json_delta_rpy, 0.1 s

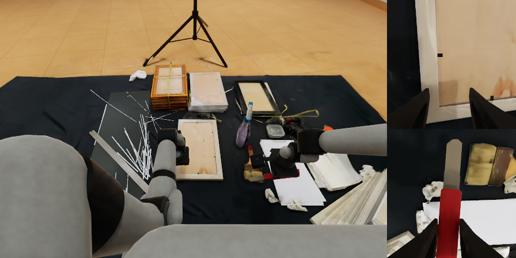R 432 -245 145, 7 -1 -100, 100 -1 7, 23. L 543 104 56, 28 -18 -94, -1 -98 19, 44. Base. Camera 64 60 751, 70 -1 -71, 0 -100 1

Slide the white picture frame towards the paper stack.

{"right": {"grip": 0.00}, "left": {"position": {"x": 0.1, "y": 1.4, "z": -1.8}, "rotation": {"roll": 0.4, "pitch": 0.1, "yaw": -0.2}, "grip": 0.50}}
